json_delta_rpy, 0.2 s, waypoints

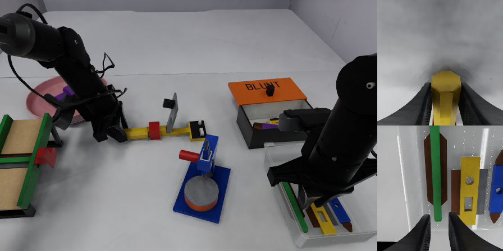R 212 -222 65, 0 0 -100, 5 -100 0, 17. L 428 117 19, 3 -31 -95, 100 6 1, 25. Camera -2 -16 427, 74 -4 -67, -5 -100 0

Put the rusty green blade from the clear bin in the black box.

{"right": {"position": {"x": 0.2, "y": 0.9, "z": -6.0}, "rotation": {"roll": 0.0, "pitch": -0.1, "yaw": 0.1}}, "left": {"grip": 0.00}}
